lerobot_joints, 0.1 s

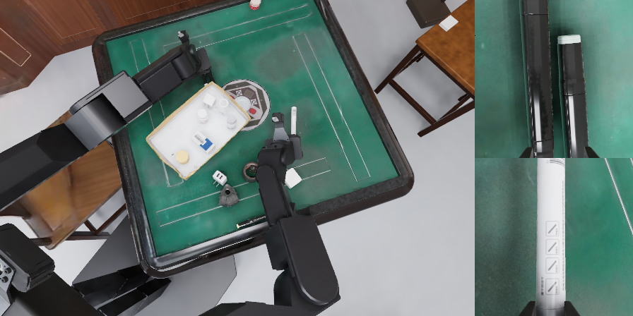R joints -62 29 92 -73 -48 -25 43, 611 -169 83, 69 -3 -72, 46 -76 47, 14. L joints 56 -5 -29 35 64 57 -42, 650 221 51, 36 2 -93, 76 -59 28, 26. Camera 292 -211 926, 20 16 -97, 60 -80 -1
{"right_j1.pos": -62.1, "right_j2.pos": 28.7, "right_j3.pos": 91.5, "right_j4.pos": -73.1, "right_j5.pos": -47.9, "right_j6.pos": -24.6, "right_j7.pos": 43.4, "right_grip.pos": 14, "left_j1.pos": 56.2, "left_j2.pos": -5.2, "left_j3.pos": -29.5, "left_j4.pos": 34.7, "left_j5.pos": 64.0, "left_j6.pos": 57.5, "left_j7.pos": -42.1, "left_grip.pos": 26}

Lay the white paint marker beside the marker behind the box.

{"right_j1.pos": -61.9, "right_j2.pos": 26.0, "right_j3.pos": 94.3, "right_j4.pos": -75.7, "right_j5.pos": -39.1, "right_j6.pos": -30.1, "right_j7.pos": 46.9, "right_grip.pos": 8, "left_j1.pos": 54.0, "left_j2.pos": -7.3, "left_j3.pos": -29.9, "left_j4.pos": 44.7, "left_j5.pos": 64.0, "left_j6.pos": 59.0, "left_j7.pos": -45.3, "left_grip.pos": 34}
